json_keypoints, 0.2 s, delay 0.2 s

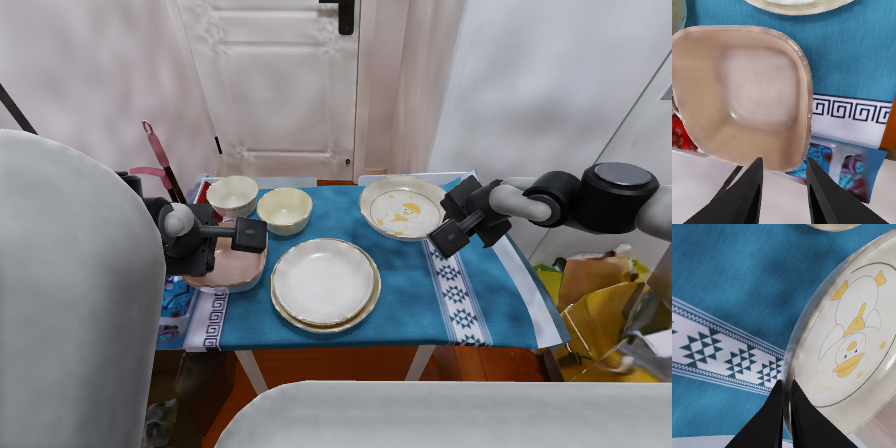R 463 -129 121, 37 33 -87, 64 59 50, 5. L 382 265 132, 31 2 -95, -95 -5 -31, 27. Base. Camera 63 60 547, 69 0 -72, 1 -100 0
{"right": {"points": [418.6, -168.9, 224.9, 455.7, -136.3, 114.8, 471.3, -121.8, 127.2]}, "left": {"points": [344.3, 262.9, 246.2, 359.7, 263.8, 124.8, 404.2, 266.0, 139.6]}, "base": [0.0, 0.0, 0.000]}

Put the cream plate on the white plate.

{"right": {"points": [400.4, -112.3, 224.1, 422.2, -65.6, 115.2, 429.2, -49.8, 125.3]}, "left": {"points": [344.3, 263.0, 246.1, 359.3, 263.8, 124.6, 404.6, 266.0, 139.7]}}
